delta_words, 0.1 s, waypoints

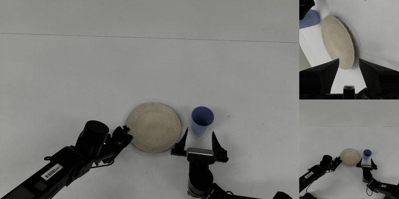R 167 809 352, 13 4 99, -99 -5 14, 81. L -66 828 331, 55 68 48, -60 72 -34, 42. Camera 883, 1 86 51, 100 -1 0

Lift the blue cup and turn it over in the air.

R right 7 down 4 near 16 tipnear 7 cw 1 tipleft 7 close 6 L right 16 up 9 away 2 tipaway 7 cw 6 tipleft 5 open 9
